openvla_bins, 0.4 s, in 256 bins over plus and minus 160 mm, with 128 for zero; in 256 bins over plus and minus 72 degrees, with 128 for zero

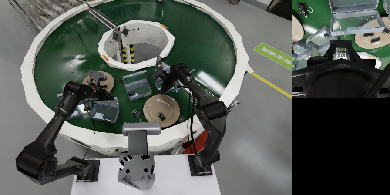R 117 -59 931, -16 31 94, -57 75 -34, 20. L -215 -14 780, 15 4 99, -96 -25 15, 19. Camera 877, -2 -54 -84

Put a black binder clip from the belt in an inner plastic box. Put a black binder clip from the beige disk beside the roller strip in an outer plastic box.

126 117 135 128 136 146 0 123 163 123 129 127 124 0
